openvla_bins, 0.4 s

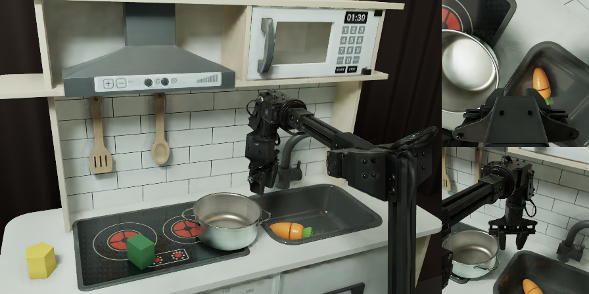R 78 69 727, -4 91 40, 58 -31 76, 26. Camera 416, 4 -92 -38

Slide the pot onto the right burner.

117 130 125 129 134 131 131
